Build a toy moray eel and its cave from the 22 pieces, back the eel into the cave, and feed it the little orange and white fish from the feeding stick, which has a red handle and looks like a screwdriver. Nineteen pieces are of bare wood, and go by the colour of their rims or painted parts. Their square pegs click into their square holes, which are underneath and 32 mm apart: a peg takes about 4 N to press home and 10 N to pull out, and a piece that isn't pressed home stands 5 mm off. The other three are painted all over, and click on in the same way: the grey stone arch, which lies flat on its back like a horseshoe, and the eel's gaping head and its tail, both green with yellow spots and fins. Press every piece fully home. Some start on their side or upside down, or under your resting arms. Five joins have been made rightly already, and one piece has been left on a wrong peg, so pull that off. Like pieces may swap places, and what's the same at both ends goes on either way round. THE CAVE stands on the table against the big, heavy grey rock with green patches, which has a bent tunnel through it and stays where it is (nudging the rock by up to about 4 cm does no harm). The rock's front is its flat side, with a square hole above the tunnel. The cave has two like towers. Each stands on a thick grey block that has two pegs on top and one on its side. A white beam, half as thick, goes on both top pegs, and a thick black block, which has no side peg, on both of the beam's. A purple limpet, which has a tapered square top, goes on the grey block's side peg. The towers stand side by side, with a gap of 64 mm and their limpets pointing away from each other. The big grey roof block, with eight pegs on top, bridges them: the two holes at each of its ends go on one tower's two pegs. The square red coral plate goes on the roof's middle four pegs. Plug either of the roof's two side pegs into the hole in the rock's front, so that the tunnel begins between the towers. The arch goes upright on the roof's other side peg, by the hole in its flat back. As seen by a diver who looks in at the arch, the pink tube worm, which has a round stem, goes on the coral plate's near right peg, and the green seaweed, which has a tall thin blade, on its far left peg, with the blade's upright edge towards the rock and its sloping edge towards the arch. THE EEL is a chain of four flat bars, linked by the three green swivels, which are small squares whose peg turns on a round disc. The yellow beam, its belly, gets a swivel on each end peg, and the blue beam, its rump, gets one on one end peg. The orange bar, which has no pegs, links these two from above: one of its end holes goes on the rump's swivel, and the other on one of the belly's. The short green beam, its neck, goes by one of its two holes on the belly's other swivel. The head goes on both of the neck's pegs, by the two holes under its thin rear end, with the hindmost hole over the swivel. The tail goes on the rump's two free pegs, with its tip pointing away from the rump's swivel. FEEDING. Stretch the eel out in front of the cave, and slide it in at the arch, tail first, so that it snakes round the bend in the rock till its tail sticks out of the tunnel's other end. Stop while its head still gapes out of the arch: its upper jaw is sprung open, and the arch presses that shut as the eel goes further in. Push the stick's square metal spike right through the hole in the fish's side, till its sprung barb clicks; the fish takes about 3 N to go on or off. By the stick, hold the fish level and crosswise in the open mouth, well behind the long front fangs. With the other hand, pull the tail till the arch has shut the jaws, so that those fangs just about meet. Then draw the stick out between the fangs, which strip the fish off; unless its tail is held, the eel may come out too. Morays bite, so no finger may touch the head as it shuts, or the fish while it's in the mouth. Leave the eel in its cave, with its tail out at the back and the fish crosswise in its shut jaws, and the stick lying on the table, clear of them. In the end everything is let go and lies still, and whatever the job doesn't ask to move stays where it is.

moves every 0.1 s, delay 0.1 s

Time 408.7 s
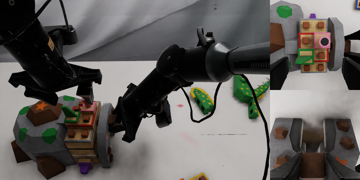C543 R485592320437578503496501400030 L468566317503597525600498496075

R498500501
R498500501
R497499501
R497499500
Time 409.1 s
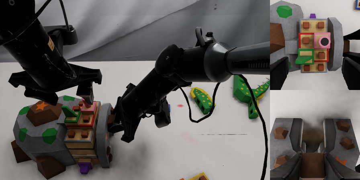C543 R485592321437578503496501400030 L468566317503597525600498496075

R497500500
R497500500
R497500501
R496499501
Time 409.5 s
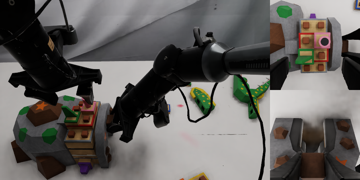C543 R484592321437578503496500400030 L468566317503597525600498496075

R496499500
R497499500
R497499500
R497499500
